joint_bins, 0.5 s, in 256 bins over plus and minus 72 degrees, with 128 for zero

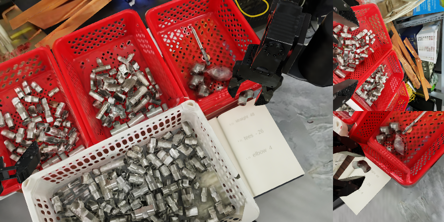R joints -69 -54 76 -107 -167 7 -89, 406 -201 128, -8 0 -100, -53 -85 4, 21. L joints 17 11 28 -153 -12 72 -56, 382 322 183, 79 -26 -56, -31 -95 0, 82. Camera 164 31 806, 33 -5 -94, -16 -99 0

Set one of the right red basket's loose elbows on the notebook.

127 109 137 106 129 135 135 0 128 128 128 128 128 128 128 255
